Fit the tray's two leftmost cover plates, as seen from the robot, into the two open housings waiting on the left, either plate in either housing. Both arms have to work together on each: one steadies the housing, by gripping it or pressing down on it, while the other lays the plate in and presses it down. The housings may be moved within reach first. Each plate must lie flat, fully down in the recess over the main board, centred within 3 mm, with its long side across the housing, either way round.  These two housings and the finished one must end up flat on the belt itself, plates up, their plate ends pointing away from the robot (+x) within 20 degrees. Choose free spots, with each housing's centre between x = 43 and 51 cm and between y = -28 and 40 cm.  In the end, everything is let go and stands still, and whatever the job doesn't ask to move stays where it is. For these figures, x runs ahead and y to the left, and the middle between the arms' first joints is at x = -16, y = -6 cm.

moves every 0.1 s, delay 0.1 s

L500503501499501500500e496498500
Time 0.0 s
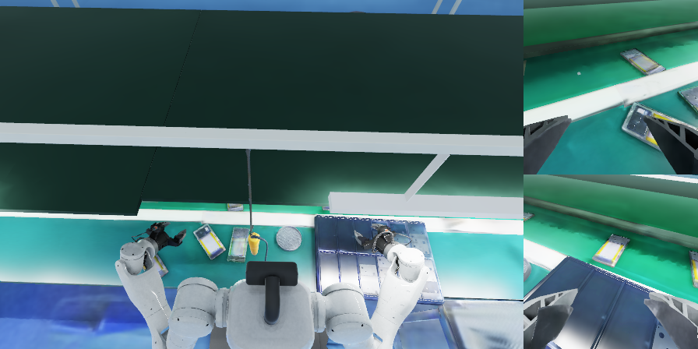C555 R611773368472556578593497536080e588762257 L411779375535559573591499458079e428764264

L499510502496504501500e485494502
L497521502492509501500e471487504
L492530499488512502500e460479507
L484538494484512503500e453471509
L475540487480511505500e450463512
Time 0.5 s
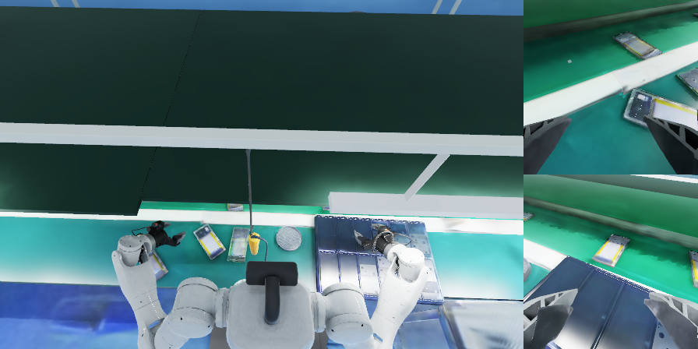C555 R611773368472556578593497536080e588762257 L408787376541568560585496447079e416758267

L464539480478509506500e452458514
L454533475479507507500e457455516
L447525471480504509500e464455516
L447515471482501509500e472459514
L456507476486500507500e481467512
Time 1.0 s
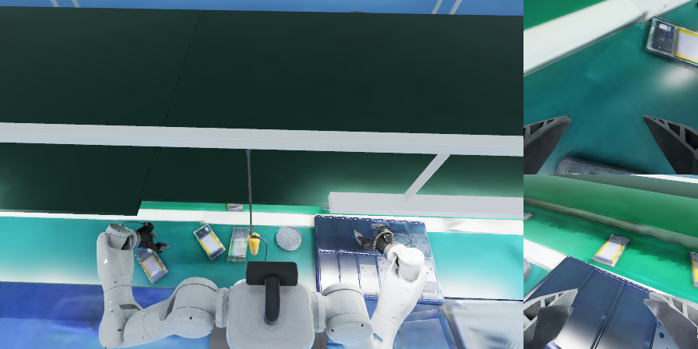C555 R611773368472556578593497536080e588762257 L387801366536589529579487440079e395738275

L472503485492499504500e489480508
L489502493497500502500e496492503
L497502497
L500501499
hold
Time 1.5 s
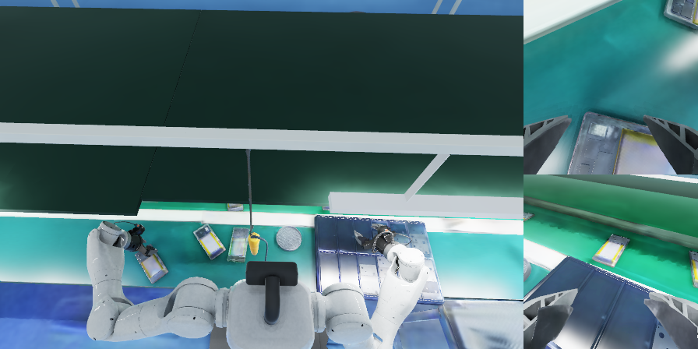C555 R611773368472556578593497536080e588762257 L377803362531593520580486441079e390729278

hold
L501507500e499498502
L502519500e497494504
L502523498e497493505
L501515495e498496503
L500505497
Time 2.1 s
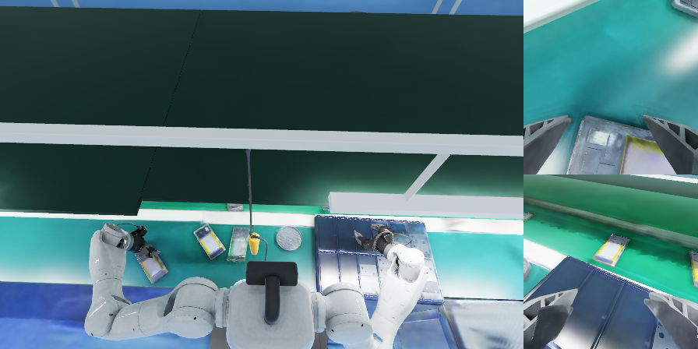C555 R611773368472556578593497536080e588762257 L378808362531593521580487441078e390728279

L501504497
L501504497
L501504497
L501504497
L501504497
L501504497
L501504497
L501504497
L501504497
L501504497
L501504497
L501504497
L503502494
L505499491
L508499488
L510499488
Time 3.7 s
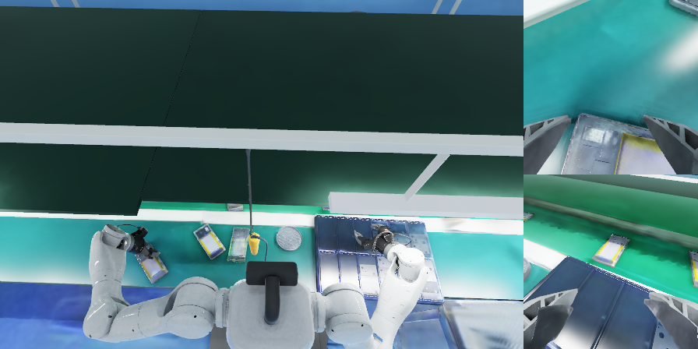C555 R611773368472556578593497536080e588762257 L379808360530593520580487441078e390727276

L510500488
L507500491e500495491
L507500491e500495491
L508500488
L510501487
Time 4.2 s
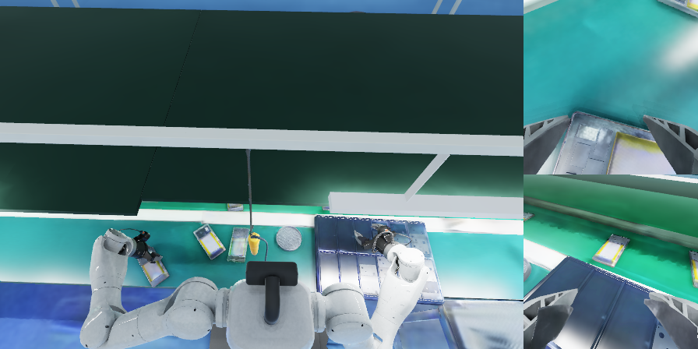C555 R611773368472556578593497536080e588762257 L383807355530593520580487441078e390727270

L508501491
L508500491
L509500489
L511500487
L508500491e501497491
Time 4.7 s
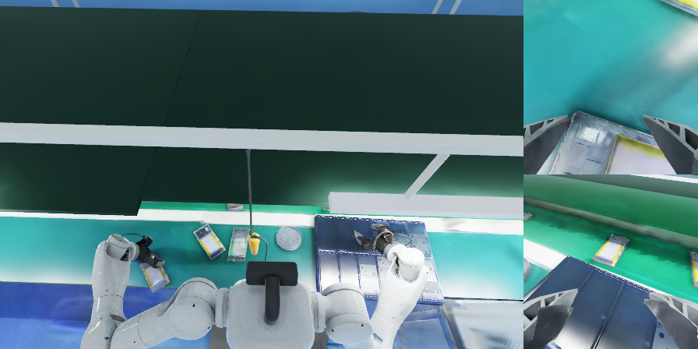C555 R611773368472556578593497536080e588762257 L387808350530593520580487441079e392728264

L508500491e501496492
L508500489
L509500488
L507500491
L503494497
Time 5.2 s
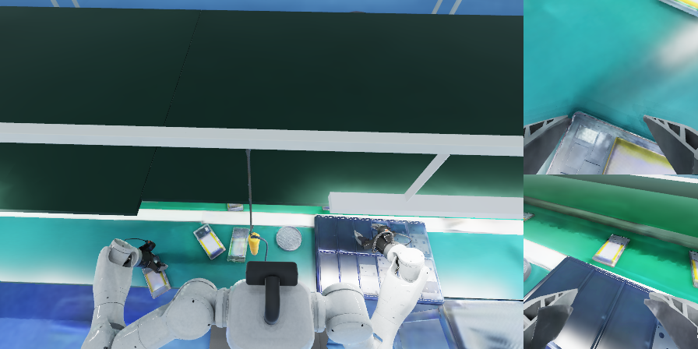C555 R611773368472556578593497536080e588762257 L390808346530593520579487441079e393727260

L499489501
L497488503
L497487504
L498486503
L498485503
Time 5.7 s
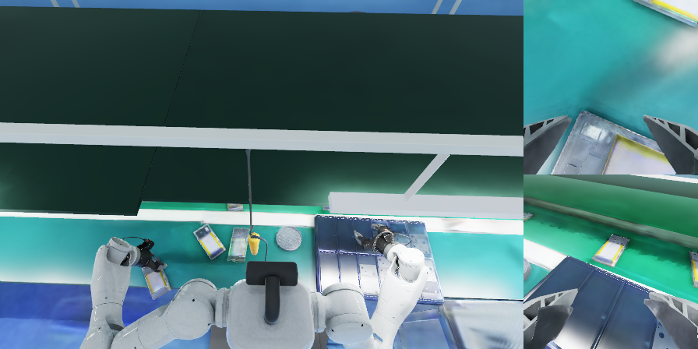C555 R611773368472556578593497536080e588762257 L390803346531593520580486441079e393726259

L498485503e495488502
L498484503e494487502
L497490501
L499496501
hold
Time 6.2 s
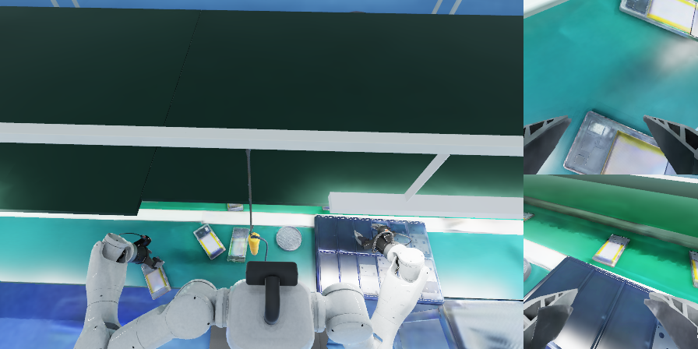C555 R611773368472556578593497536080e588762257 L389797347530593520579487441079e391722260

hold
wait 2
L506500502500501498500e500502502
L521501510501504494500e500507507
L540503520503508490500e500512514
L556501527505511487500e500516519
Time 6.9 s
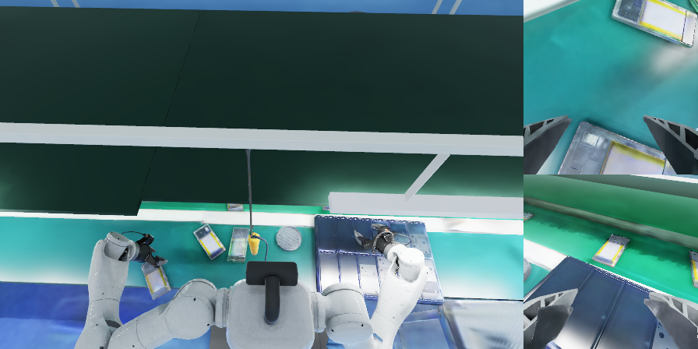C555 R611773368472556578593497536080e588762257 L397797351539590519575481437079e391725263

L565497529506513485500e500517524
L568492529506515485500e500516527
L564489526506515487500e500514529
L555487522505514490500e500510527
L542488515504512492500e500506522
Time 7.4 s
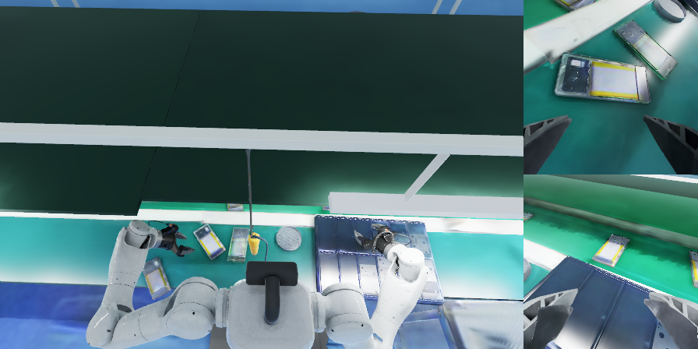C555 R611773368472556578593497536080e588762257 L426794361561578515555472421079e392731273

L526491509503508495500e500503514
L510497504501503498500e500501506
L503499501
hold
hold
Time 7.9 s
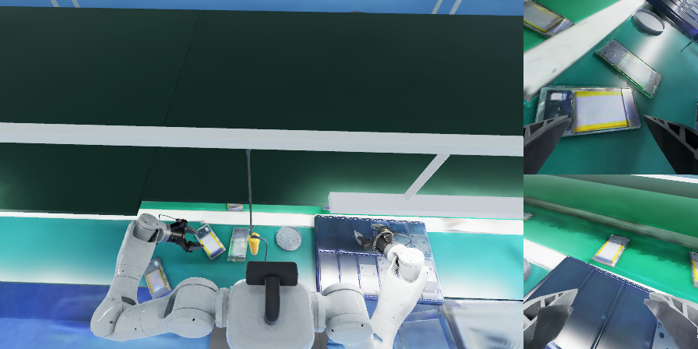C555 R611773368472556578593497536080e588762257 L435792364567573511545471416079e392733279

hold
L502501501e500501501
L507503503501502499500e502504504
L514506506501504498500e503508509
L521510509502506497500e505512515
L528511511503508496500e507514520
L534512513503510496500e509514525
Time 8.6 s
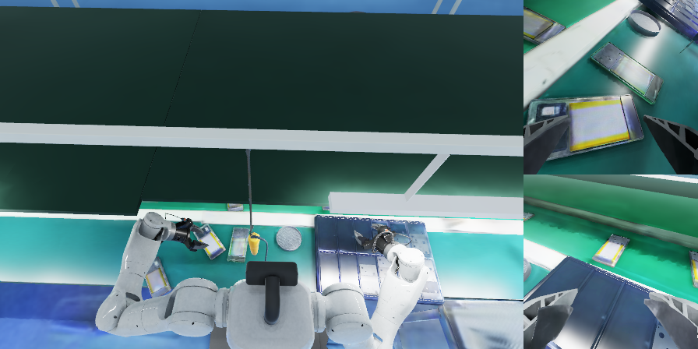C555 R611773368472556578593497536080e588762257 L443795367571570508537472412079e394736285

L538511515503512497500e510513530
L541509516504513498500e511511534
L541507517505515499500e511508537
L539506516505516501500e512504539
L535504515505516502500e512500538
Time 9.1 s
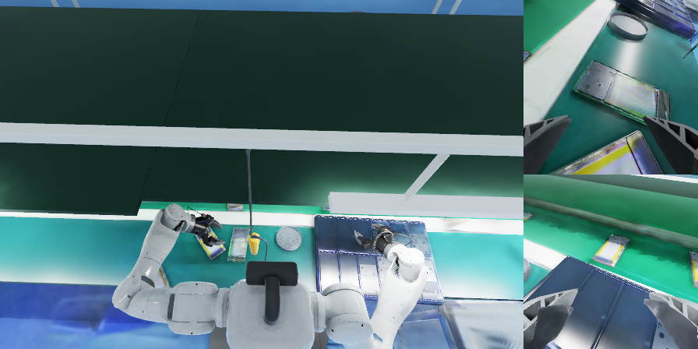C555 R611773368472556578593497536080e588762257 L461800373573568496517476404079e399741298

L530503514505515503500e511496536
L523502512505514504500e509493532
L517501510505512505500e508492527
L511501508504509504500e506493520
L506501505502505502500e504496513
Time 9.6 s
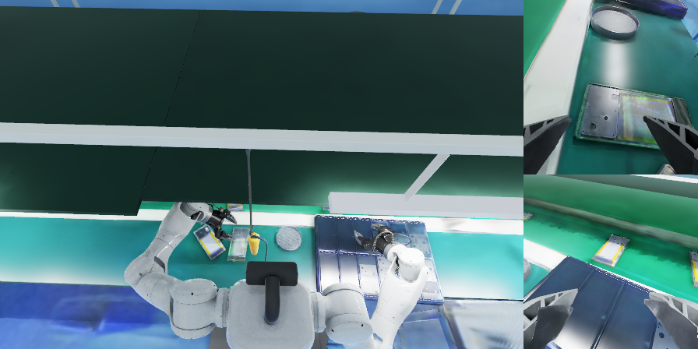C555 R611773368472556578593497536080e588762257 L474801378567573485493486401079e404739314

L502501503e502498506
hold
hold
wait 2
L501504500500501502500e501498503
L501514500500502506500e501494509
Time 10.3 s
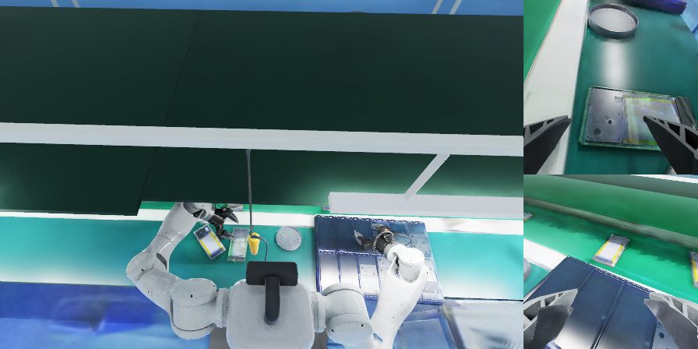C555 R611773368472556578593497536080e588762257 L475802379565574484492486401079e405737317

L499521500501503509500e501490512
L497519499500503508500e501491510
L497509499500501505500e500495505
L498503500
L499502501
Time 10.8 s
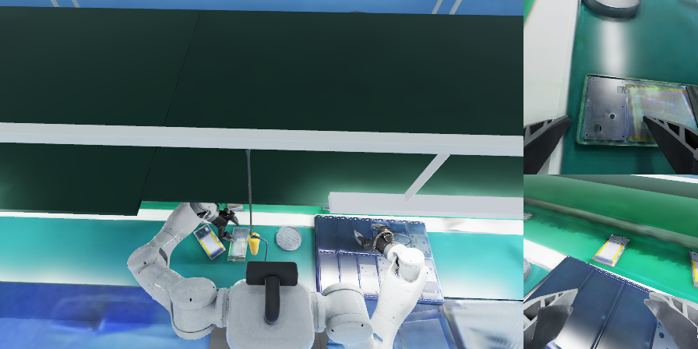C555 R611773368472556578593497536080e588762257 L474808378558580483490486402078e406735320

L499501501
L498501501
L498501501
L499501501
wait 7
L499500497500500499500
L500499494
L501499488499500498500
L503499484499500497500
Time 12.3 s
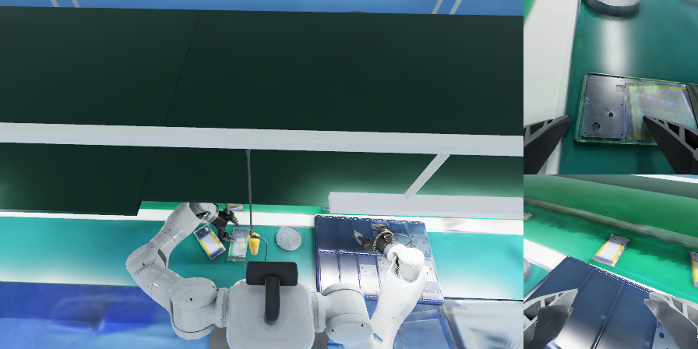C555 R611773368472556578593497536080e588762257 L474808377558580483490486401078e404735318

L503499483499500496500
L503499487
L503499488499500498500
L504499485500500497500
L504500482499500496500
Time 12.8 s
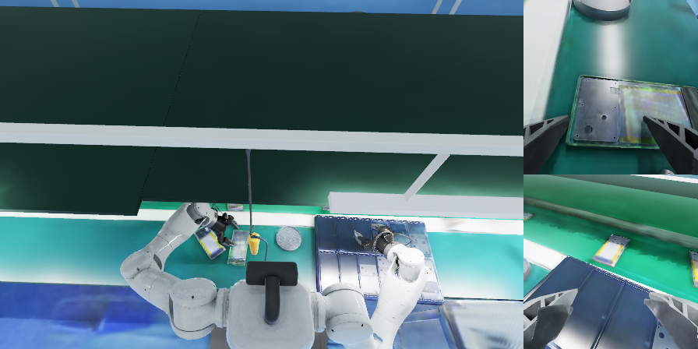C555 R611773368472556578593497536080e588762257 L475808372561577484491487401078e401734314

L503499487499501497500
L503499488e495495495
L504499485499501497500
L504499482499501496500
L503500487
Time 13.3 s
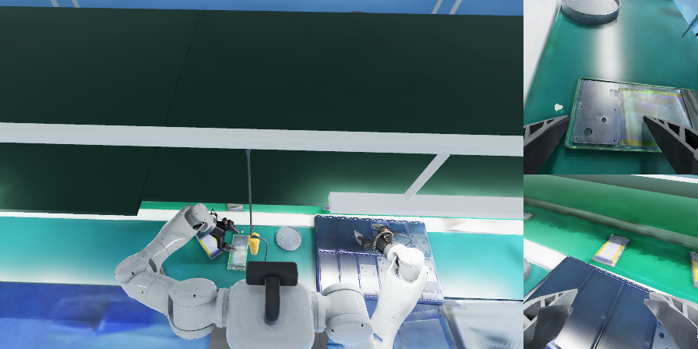C555 R611773368472556578593497536080e588762257 L475807366565575484491487401078e398732310

L503500487
L504499485
L504499481
L503499487
L503499487
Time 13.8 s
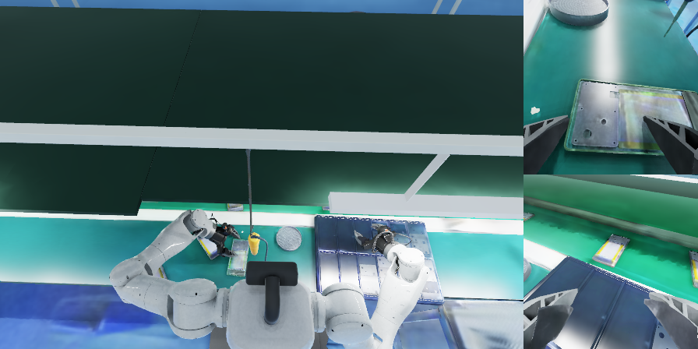C555 R611773368472556578593497536080e588762257 L476808360565574484491487401079e396731307

L504499484
L504499481
L503499487
L503499487
L504500484
